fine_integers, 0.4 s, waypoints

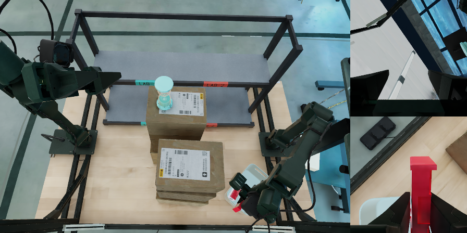R -284 -227 173, -25 36 -90, 71 70 8, 13. L -94 169 698, 0 -95 31, 57 -25 -78, 79. Camera -331 45 1028, 43 -2 -90, 0 -100 3
-28380,-22713,17281,-10397,-25356,-3423,1298,-9402,16850,69755,4817,15345,-21075,7902

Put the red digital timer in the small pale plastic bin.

-21081,-31634,9282,-11693,-29060,-217,55,-9398,16855,69757,4822,15342,-21067,7980
